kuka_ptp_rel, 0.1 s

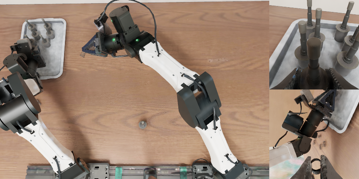R joints 38 139 120 -16 -50 48, 416 226 185, -3 93 -37, 27 -35 -90, 13. L joints 32 130 62 45 20 7, 498 492 45, 92 16 -36, 18 -98 1, 26. Camera 28 39 888, 32 2 -95, 0 -100 -2

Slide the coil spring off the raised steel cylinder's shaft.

R: PTP_REL {A1 0.00, A2 0.00, A3 0.00, A4 -0.05, A5 -0.01, A6 0.00}
R: GRIP(0.0)
L: PTP_REL {A1 -0.03, A2 0.04, A3 0.04, A4 0.09, A5 -0.05, A6 -0.02}
L: GRIP(0.0)
